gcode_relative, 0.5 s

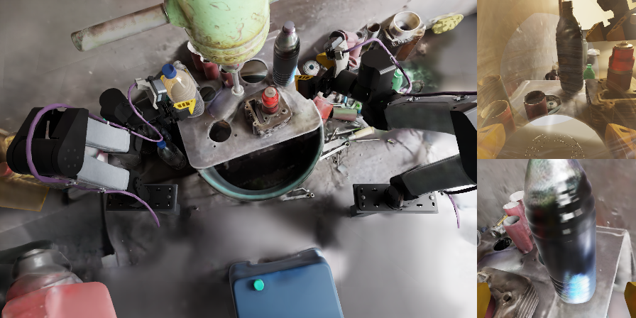R 328 -129 148, 61 75 -26, 73 -66 -19, 92. L 271 206 153, 49 -87 -3, -87 -49 -10, 68. Camera -126 -9 812, 29 10 -95, 2 -100 -9

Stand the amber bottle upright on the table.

T1 G91 G1 X10.0 Y8.1 Z-7.2 A-0.9 B-5.6 C1.6 S93.0
T2 G91 G1 X0.5 Y0.9 Z-9.1 A0.3 B1.4 C-0.1 S58.3
